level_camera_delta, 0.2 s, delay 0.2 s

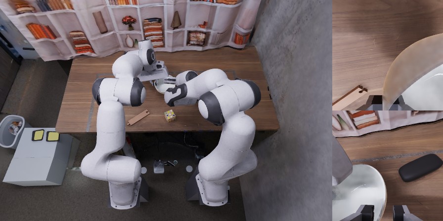R 78 1052 746, -20 84 50, 98 20 4, 22. L -67 1105 770, 20 84 -50, 98 -22 3, 6. Camera 1239, 0 89 46, 100 -1 0

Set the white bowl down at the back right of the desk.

R498503501500500500502 L499496503499500500494
